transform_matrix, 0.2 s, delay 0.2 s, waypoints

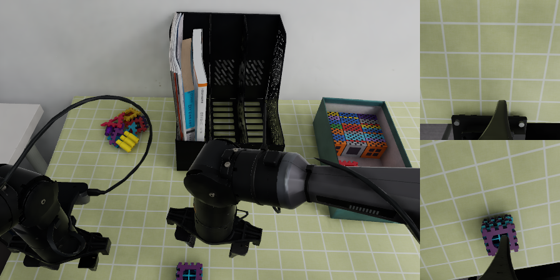R 154 23 109, 0 0 -100, -23 -97 0, 62. L 126 255 94, -1 1 -100, -1 -100 -1, 56. Camera -55 34 629, 65 -1 -76, 1 -100 1
right matrix: 0.973 -0.229 0.000 0.154 -0.229 -0.973 0.000 0.023 0.000 0.000 -1.000 0.109; gripper: 0.062
left matrix: 1.000 -0.007 -0.014 0.126 -0.007 -1.000 0.008 0.255 -0.014 -0.008 -1.000 0.094; gripper: 0.056

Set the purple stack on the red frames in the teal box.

right matrix: 0.993 -0.122 0.000 0.136 -0.122 -0.992 -0.014 0.051 0.002 0.014 -1.000 0.102; gripper: 0.063
left matrix: 1.000 -0.008 -0.019 0.124 -0.008 -1.000 0.027 0.257 -0.019 -0.027 -0.999 0.090
